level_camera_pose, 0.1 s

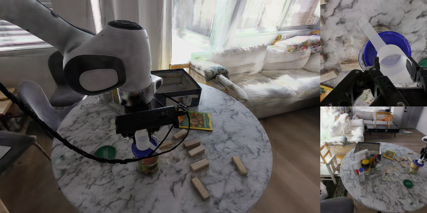R -52 396 380, 4 100 8, -97 5 -23, 46. Camera 569, 1 58 82, 100 -1 0
R487599345504600508403505477046

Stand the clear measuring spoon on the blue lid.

R487600345505599511403507477006
